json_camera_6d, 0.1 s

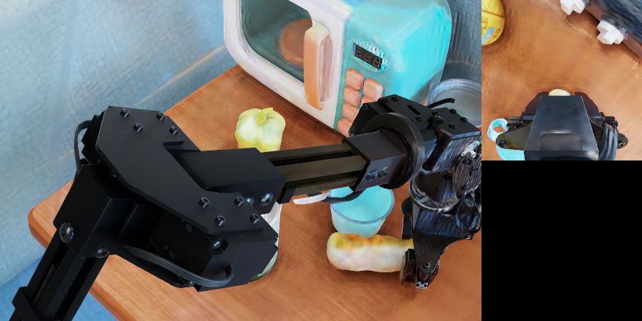R 156 84 663, 2 63 78, -13 77 -62, 31. Camera 589, 0 -64 -77
{"arm": {"position": [0.156, 0.084, 0.663], "rotation": [0.991, 0.088, -0.101, -0.132, 0.774, -0.620], "gripper": 0.031}}

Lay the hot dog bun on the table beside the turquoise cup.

{"arm": {"position": [0.155, 0.090, 0.669], "rotation": [0.991, 0.101, -0.089, -0.135, 0.770, -0.624], "gripper": 0.000}}
